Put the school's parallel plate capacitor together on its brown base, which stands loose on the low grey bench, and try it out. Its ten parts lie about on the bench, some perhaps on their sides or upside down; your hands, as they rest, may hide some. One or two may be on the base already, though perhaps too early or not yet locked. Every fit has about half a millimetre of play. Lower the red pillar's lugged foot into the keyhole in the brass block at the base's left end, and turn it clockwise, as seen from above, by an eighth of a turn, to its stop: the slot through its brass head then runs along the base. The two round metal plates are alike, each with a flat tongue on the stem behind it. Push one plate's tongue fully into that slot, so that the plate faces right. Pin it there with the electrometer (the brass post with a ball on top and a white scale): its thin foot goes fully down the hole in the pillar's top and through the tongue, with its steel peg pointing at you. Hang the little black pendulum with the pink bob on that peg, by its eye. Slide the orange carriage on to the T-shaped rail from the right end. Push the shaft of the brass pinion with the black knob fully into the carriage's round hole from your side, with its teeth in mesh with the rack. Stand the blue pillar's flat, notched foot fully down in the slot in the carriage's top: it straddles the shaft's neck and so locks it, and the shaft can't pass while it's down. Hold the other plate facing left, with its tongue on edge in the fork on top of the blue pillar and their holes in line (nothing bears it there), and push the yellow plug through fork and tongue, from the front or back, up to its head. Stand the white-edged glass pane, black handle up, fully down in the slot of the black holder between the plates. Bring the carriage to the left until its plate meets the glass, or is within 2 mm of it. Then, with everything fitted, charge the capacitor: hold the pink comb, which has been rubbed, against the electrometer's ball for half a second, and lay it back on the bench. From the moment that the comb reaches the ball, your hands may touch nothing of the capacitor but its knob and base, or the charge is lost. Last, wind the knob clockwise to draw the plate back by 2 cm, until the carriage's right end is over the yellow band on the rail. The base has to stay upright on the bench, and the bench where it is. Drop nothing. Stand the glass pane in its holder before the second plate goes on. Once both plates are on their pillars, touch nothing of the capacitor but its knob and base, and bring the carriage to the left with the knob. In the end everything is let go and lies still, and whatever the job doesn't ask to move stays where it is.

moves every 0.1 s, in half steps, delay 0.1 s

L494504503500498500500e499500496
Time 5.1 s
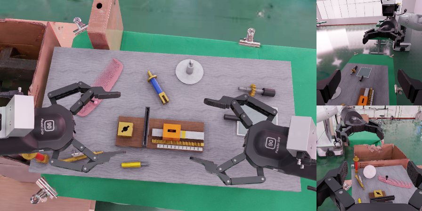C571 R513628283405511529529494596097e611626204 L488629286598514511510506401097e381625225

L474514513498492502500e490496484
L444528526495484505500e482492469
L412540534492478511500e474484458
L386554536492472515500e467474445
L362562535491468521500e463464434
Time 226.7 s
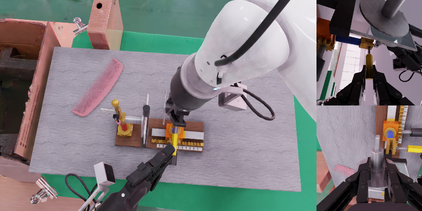C571 R507668305484598514490512401020e560562253 L508675285568478570466406503012e406658197

hold
L499500504
L501500504
hold
hold
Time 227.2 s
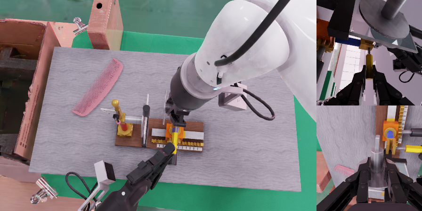C571 R507668305484598514490512401020e560562253 L508675286568478570466406503012e406658198

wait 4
R488500486 L500500498
R477498477502502500490
R475496476 L498500498
R482496483 L499500496
R491498491
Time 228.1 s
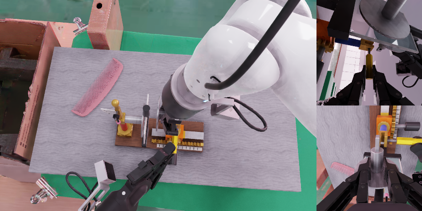C571 R503667301484598514489513401020e560561253 L508675286568478570466406503012e407658198

R492506497
R494512501
R492514499
R492514497
R492512497
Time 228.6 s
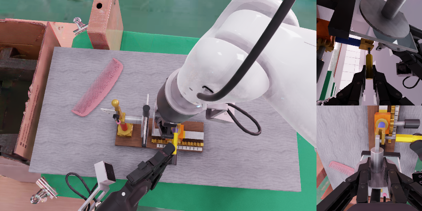C571 R501669300484598515490513401020e559561253 L508675285568478570466406503012e407658197

R496512499
R500512500
R500508500
hold
hold
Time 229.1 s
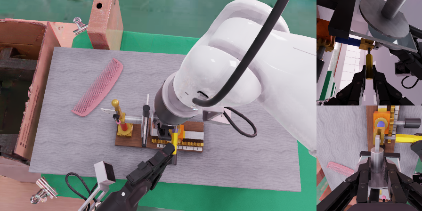C571 R500671300484598515490513401020e558562253 L508675285568478570466406503012e406658197

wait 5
R502502498
R502504498
R502506498
R500504498
R500504498
hold
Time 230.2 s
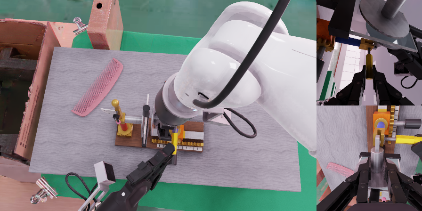C571 R500672300484598515490513401020e559562254 L508675285568478570466406503012e406658197

R502504498
R502504498
hold
R500502498
R500502498
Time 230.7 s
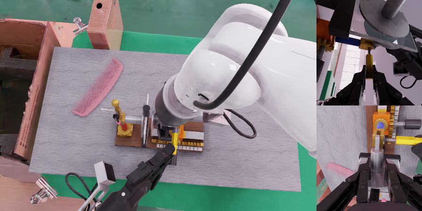C571 R500673300484598515490513401020e559563254 L508675285568478570466406503012e406658197

R500504500
hold
R500504500
hold
hold
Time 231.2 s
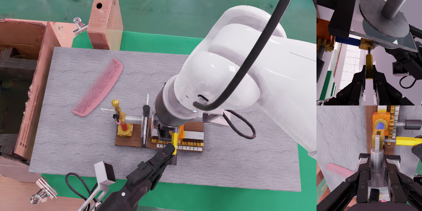C571 R500674300484598515490513401020e559563254 L508675285568478570466406503012e406658197

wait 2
R500502500
R500506500
R502508500
R502508500
R502506500
R502504498
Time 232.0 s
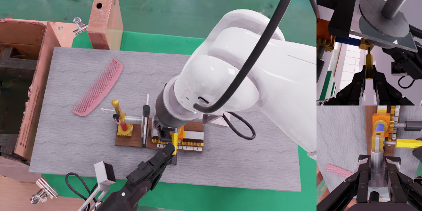C571 R501675300484598515490513401020e559564254 L508675285568478570466406503012e406658197

R502504500
R502504500
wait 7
L500500502
hold
L500500502
L501500504
L501500504
L499500504
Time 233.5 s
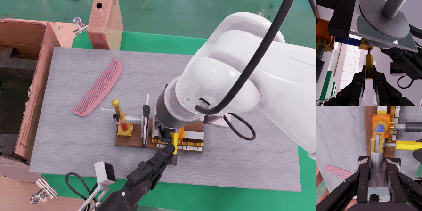C571 R501676300484598515490513401020e560564254 L508675286568478570466406503012e406658197

L499500504
L501500506
L501500506
L499500504
L499500504
hold
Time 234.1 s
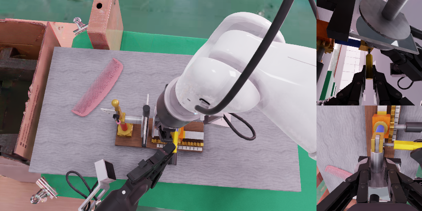C571 R501676300484598515490513401020e560564254 L508675286568478570466406503012e407658198

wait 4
L500500502
L501500504
L501500506
L501500508
L501500506
L501500506
L501500506
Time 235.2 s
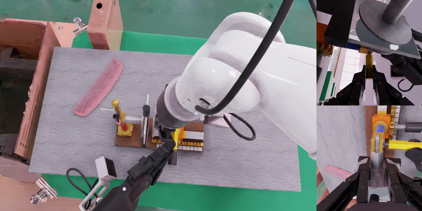C571 R501676300484598515490513401020e560564254 L509675288568478570466406503012e407658199

L501500506
L501500506
L501500506
L501500506
L499500506
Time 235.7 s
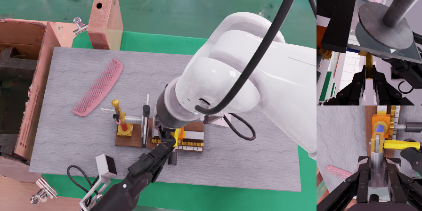C571 R501676300484598515490513401020e560564254 L509675290568478570466406503012e407658200

L499500506
L499500504
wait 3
R498502498500502500521
R498502498500502500521
R500500500500500500517
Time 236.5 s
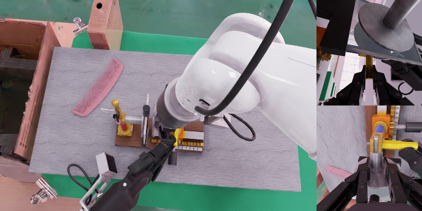C571 R501676300484598515489513401029e560564254 L509675290568478570466406504012e407658201

R499498504500500500505
R499498504
hold
hold
L500500500500500500514
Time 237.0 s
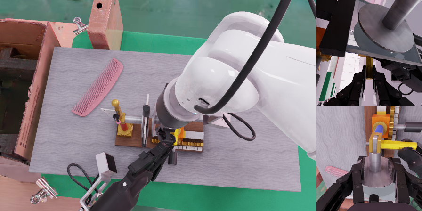C571 R501676300485598514489513401040e559564254 L509675291568478570466406503011e407658201

L500500500500500500513
L500500500500500500511
L503500496
L503500496
hold
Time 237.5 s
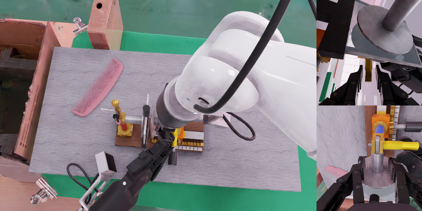C571 R501676300485598514489513401040e559564254 L509675291568478570466406503024e407658200

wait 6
R503478496 L499500478
R505454493 L498500453
R506440497500502502500 L483494447
R507440495497502504500 L464488455
R507434493493506509500 L444482484
R505428493488508514500 L435480505
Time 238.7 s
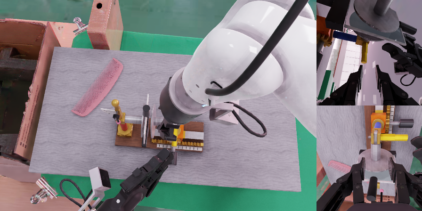C571 R502664298483598512488510401040e560559252 L504672281568478570465406504024e403656195

R505426493486510516500 L429476518
R503456494490508511500 L455484516
R503472492491510507500 L455482516499498504500
R508470489489516509500e497482492 L443476518
R508464489488518510500e497478490 L426478522
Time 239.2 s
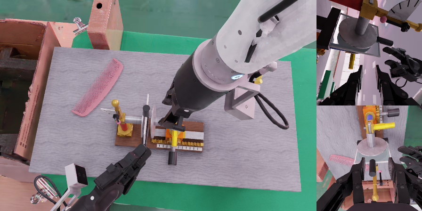C571 R503651296473596504479499402040e561557250 L491668284568479570466406505024e392649196

R505476497493512507500 L454484514
R507488495493512505500 L455480516
R508492489489518505500 L443476518
R512494488487522504500 L428472522
R507498493494514503500 L456484514
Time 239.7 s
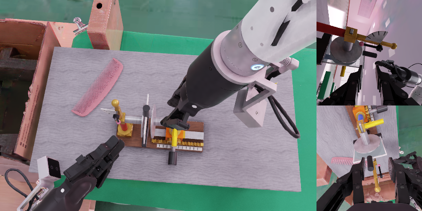C571 R505646294468595500466489407040e562554249 L477663287568479570466406505024e384641198

R507500493493512505500e511490491 L456482514502500502500
R507500493491516509500e515494492 L443476516
R507498495488520510500 L430472523501500504500
R505500497493514505500 L458482514
R507504493491512507500 L456482514
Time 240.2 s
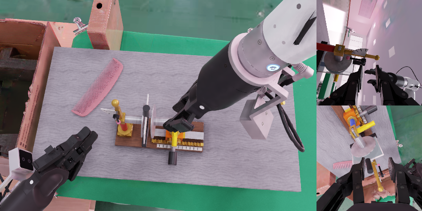C571 R506647292462593497454479414040e566555248 L464658291569480570467406506024e378633200

R505504493488514510500 L443476516
R509508491486518512500 L430472521500498502500
R505504493493512507500 L458480514
R507506493491510507500e517502494 L458480514
R505506495488514510500e519508497 L443476516
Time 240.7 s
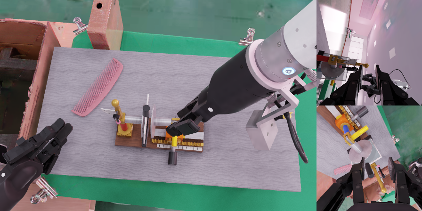C571 R508648289455589494447468422040e572558248 L452654294568482571468406507024e375626201

R507508493486518512500 L430472521
R505506495493512509500 L458478512
R505508495491512509500 L460478513502500502500
R505510493488514510500 L443474516
R510514489486518512500 L432470521e496494499
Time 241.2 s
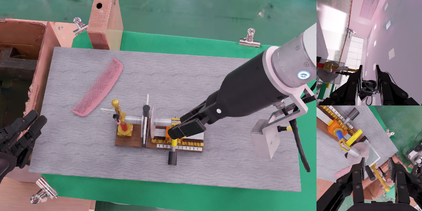C571 R509650288446584491442455432040e577562247 L439649297568482571468406508024e373623202

R505508495491510507500 L462478513e499500494
R507514495487514508500e514514498 L490494501
R508520487480522513500e529526492 L503502496
R514530486477526517500
R512530486477526517500
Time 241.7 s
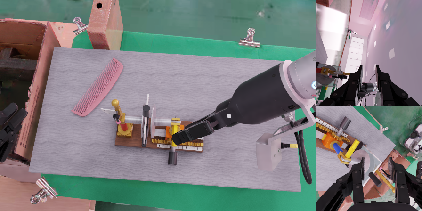C571 R511654285436576489438441449040e584569246 L432646299569482571469405507024e373623202

R512534486477526517500
R512536486477526517500
R512544486477528517500 Le500502486
R512548488479528517500 Le500504486
R512558488480526515500 L500506498
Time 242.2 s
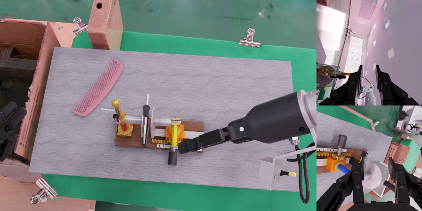C571 R514664281423563491440423477040e595582241 L432646300569482570468405506024e373623201

R510564489482524516500
R507552493486518512500 L498496502
R508556497491514507500
R502556500493510507500
R505558497493508505500
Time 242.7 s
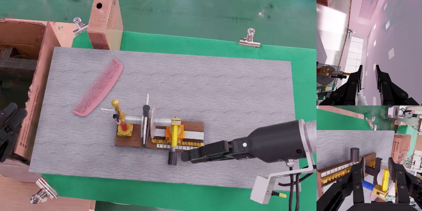C571 R516679279416554497446416497040e601596237 L432646299569482571468405506024e373624201

R500542498495506505500
R500524498495504503500 Le502504486
R494520497 Le502506486
R490518501499502504500 L500504498
R492520501
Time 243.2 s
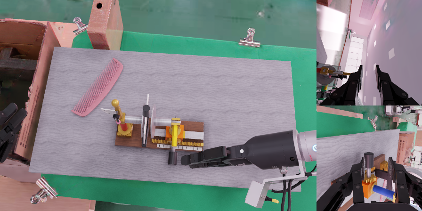C571 R516688278414551499449414502040e599606237 L432646299569482571469405507024e373624199

R494516499498502502500 L497494504
R494512501498502502500
R494512501499502504500
R492512499
R492512499498502502500
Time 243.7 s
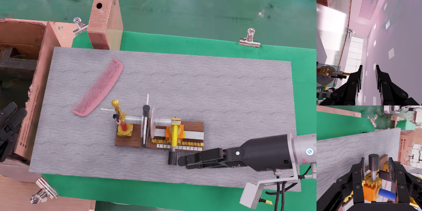C571 R514692278413549500451413504040e597611237 L432646299569482571468405506024e373625199

R496506501
R500504502 Le501504490
Le501504490
L502504498
hold
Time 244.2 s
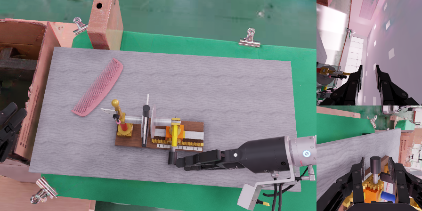C571 R513693277412548500452412504040e596612237 L432646299569482571469405507024e374625198

hold
hold
hold
hold
hold
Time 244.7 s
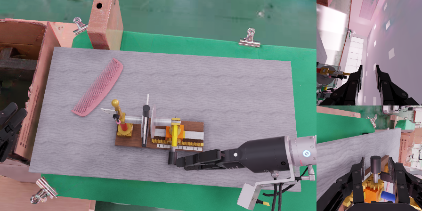C571 R513693278412548500452412505040e596612237 L432646299569482571469405507024e374625198

hold
R486506502500500500495
R473514502502500500495
R468516498
R474514498
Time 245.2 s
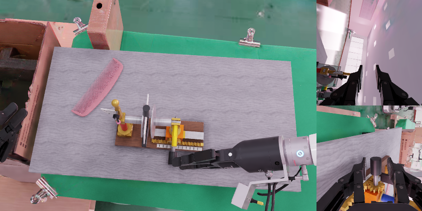C571 R510695278412548500452412504036e596613237 L432646299569482571468405507024e374625198

R478510499
R480508499
R488504496500500500476
R494500497500500500476
R500498500500500500484
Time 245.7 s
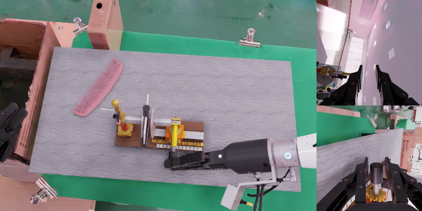C571 R506697278412548501452412504025e596613237 L432646299569482571468405507024e374625198

R502500500500500500490
R502500500500500500490
R502500500500500500490
R500502500498500486490
R498502500498500473490
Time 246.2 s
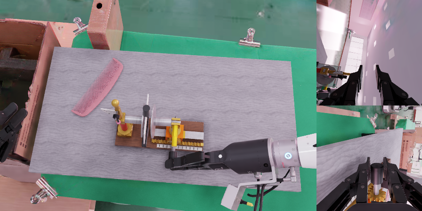C571 R506697278413550500450413505022e596611238 L432646299569482571468405507024e374625198

R502504502500498468490
R500504500499498465490
R500504500499498465490
R500504502501498466490
R500504500499498465490
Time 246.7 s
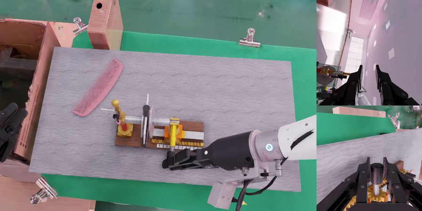C571 R505698278431572499428431509022e595588242 L432646299569482571468405507024e374625198

R502502500499496465490
R502504500499496465490
R502504500499496465490
R502504500499496465490
R502502500499496467490
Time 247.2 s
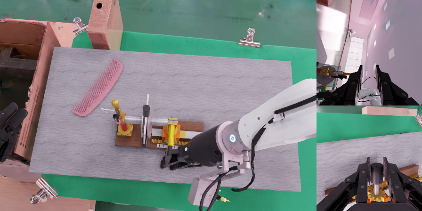C571 R504698278456590496411456510022e576568250 L432646299569482571468405507024e374625198

R502502500499496480514e438476509
R502502500501498494511
R502502498500498500508
R503502494
hold
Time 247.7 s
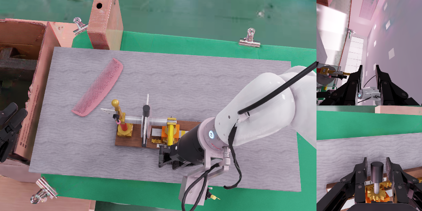C571 R504698279466594495406467509031e565563252 L432646299569482571468405507024e374625198

hold
R498500498502500514500
R496498497504500529500
R500500500503502535500
R498498502503502537500
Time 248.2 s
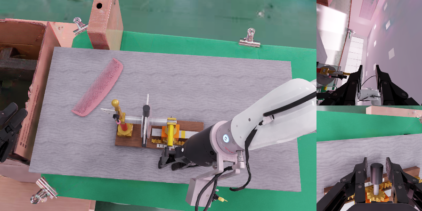C571 R504698278454589497411454507031e576569250 L432646299569482571468405507024e374625198

R500498502501504536500
R500498502501504536500
R500498500501502536500
R500498498501502536500
R498496498501504536500
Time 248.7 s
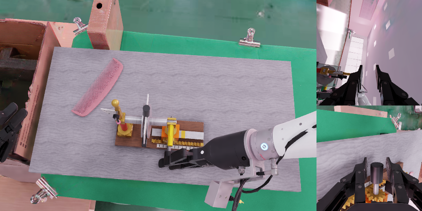C571 R503698279428569499431428504031e597592241 L432646299569482571468405507024e374625198

R498496498499504536500
R498496498499502522479
R496496497499500506479
R496496499500498500486
R498498500500500500490
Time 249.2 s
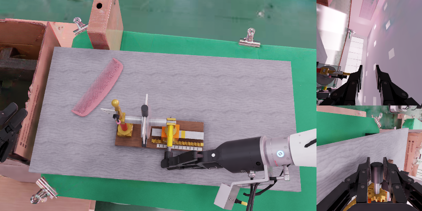C571 R504697278416554500446416505022e598607237 L432646299569482571468405507024e374625198

R498498500500500500490
R498498500500500500490
R498500500498500488490
R498502500497500475490
R500502500500498470490
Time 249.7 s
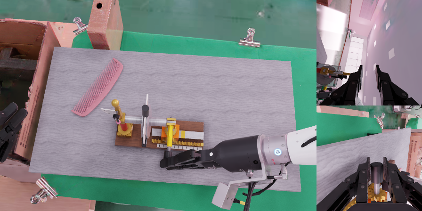C571 R503697278419559500441419507022e598602238 L432646299569482571468405507024e374625198

R500504500499498467490
R500504500499498467490
R500504502500498468490
R500504500500498468490
R502504500499498467490
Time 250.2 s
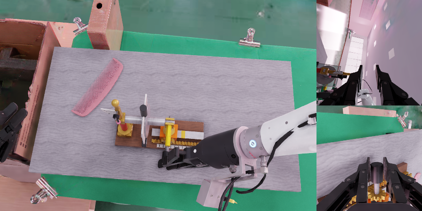C571 R502698278439579498421440509022e590581245 L432646299569482571468405507024e374625198

R502504502498496469490
R502504500498496469490
R502502500499498482490
R502502500501498494490
hold
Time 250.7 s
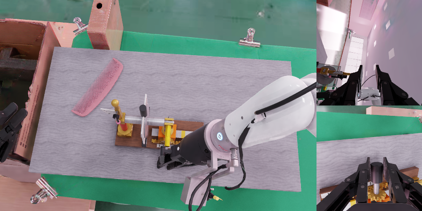C571 R502698278458591496409458509022e572567252 L432646299569482571468405507024e374625198

hold
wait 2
L509514511504506517500
L517526521508510529500
L516526529509512536500
L518526527509514536500
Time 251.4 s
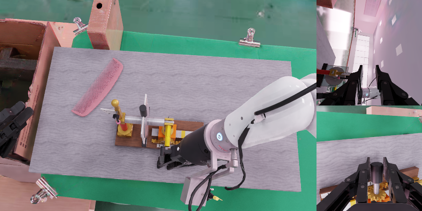C571 R502698278458591496409458509022e572566252 L435650302574490567482402505024e374624202

L518526529509512536540
L518526531509512534540
L518526529509512534538
L518524531511512534519
L518526529511514534508
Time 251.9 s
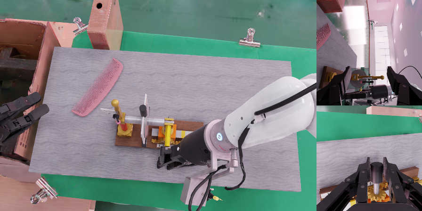C571 R502698278458591496409458509022e572566252 L440658308581509558512401498069e373619211

L516526529509514536500
L518524531509512536500
L516524531511512534500
L514526530511512534500
L518526531509512534500
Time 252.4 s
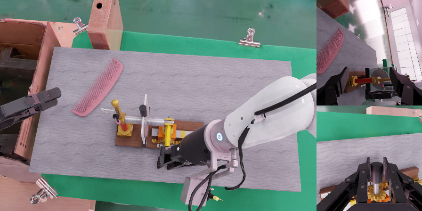C571 R502698278458591496409458509022e572566252 L445667315582531549541410488073e373612219

L518524531509512534500
L516526532511512536500
L518524531511514536500
L518524531511514534500
L520524533511514534500
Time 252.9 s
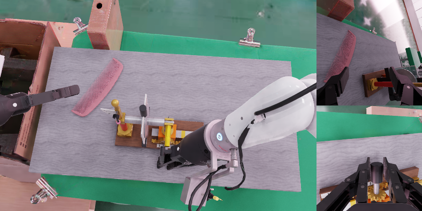C571 R502698278458591496409458509022e572566252 L450675321574552543565428476073e374607226

L520526531511514534500
L520524531511514534500
L520524531509514534500
L522524531511514534500
L524522532511514534500
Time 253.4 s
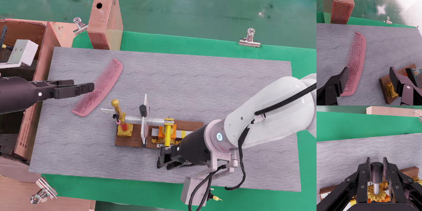C571 R502698278458591496409458509022e572566252 L454683328560569540579452463073e379602236

L522524529511516536500
L522522531511516536500
L517510521507510519500
L516510518508510517500
L507518519505508521500
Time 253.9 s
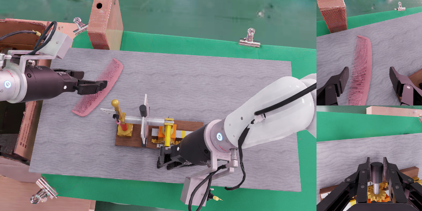C571 R502698278458591496409458509022e572566252 L459689334545580540584476452073e386597247

L518514519505510521500
L510506512504506513500
L507506507505506511500
L503508508503504510500
L507508509502504512500
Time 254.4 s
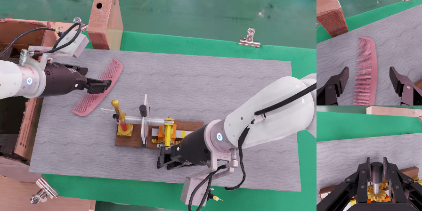C571 R502698278458591496409458509022e572566252 L461692337536584540584489447073e393595253

L505510511502504512500
L507508509504506513500
L507508509505504511500
L503504505501504506500
Le505488505
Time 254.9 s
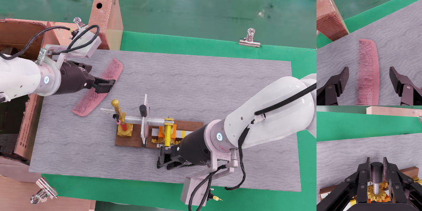C571 R502698278458591496409458509022e572566252 L463695339530586541583498444073e398594257

hold
L502496502
L500498502
L500498502
hold
hold
